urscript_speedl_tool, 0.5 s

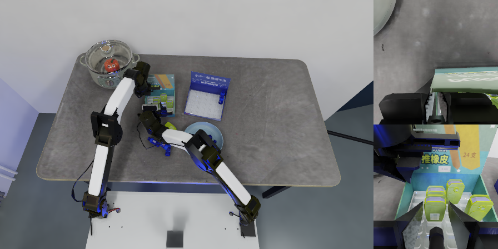R -137 931 610, -3 32 95, 100 -2 4, 38. L -195 923 671, 0 94 34, 100 -1 2, 2. Camera 981, 2 88 47, 100 -2 0

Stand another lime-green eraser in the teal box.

speedl(in_tool([0.013, 0.003, -0.030, 0.00, -0.01, 0.00]), a=5) # right
rq_move(125) # right
speedl(in_tool([0.000, 0.000, 0.000, 0.00, 0.00, 0.00]), a=5) # left
rq_move(254) # left
